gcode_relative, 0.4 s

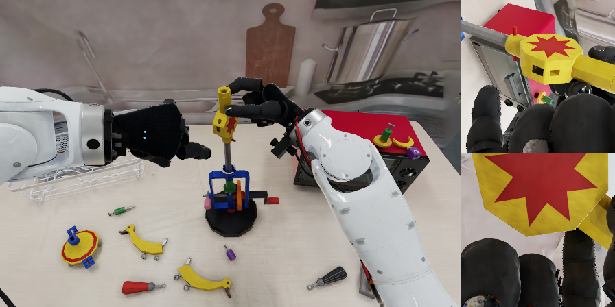R 503 5 412, -26 93 27, -96 -27 1, 18, tips -1 -140 191, 3 -170 186, -4 -127 90, 6 -125 86, 10 -127 69. L 427 89 366, 53 -2 -85, 23 -96 16, 49, tips -40 128 191, -31 185 187, -11 134 94, -1 132 80, 10 126 67. Camera 95 -10 697, 69 2 -72, 0 -100 -3

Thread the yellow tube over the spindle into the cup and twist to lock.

T1 G91 G1 X0.1 Y-0.6 Z-40.2 A0.0 B0.0 C0.0 S0.0
T2 G91 G1 X0.0 Y0.0 Z0.0 A0.0 B0.0 C0.0 S50.3
